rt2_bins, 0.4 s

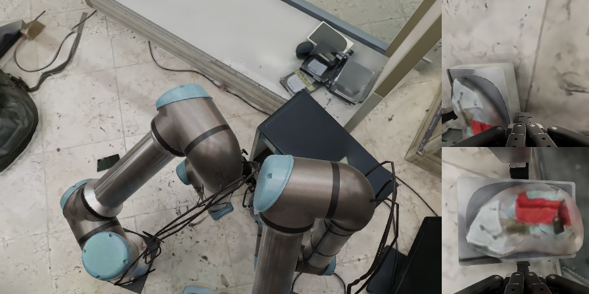R 299 -120 47, 19 -12 -97, 74 -64 22, 0. L 380 -27 39, -9 -56 -82, 70 55 -45, 0. Camera 69 1 1436, 28 10 -96, 34 -94 0

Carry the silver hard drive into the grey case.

0 128 126 126 128 128 128 255 128 125 125 128 128 126 255
